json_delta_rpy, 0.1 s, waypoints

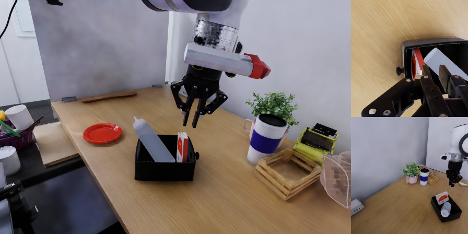R 557 -17 187, -12 5 -99, -74 66 12, 20. Camera 246 -275 399, 63 63 -45, 74 -67 9

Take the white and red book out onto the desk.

{"arm": {"position": {"x": 46.3, "y": 50.2, "z": -4.1}, "rotation": {"roll": -13.2, "pitch": 4.9, "yaw": 2.0}, "grip": 0.63}}
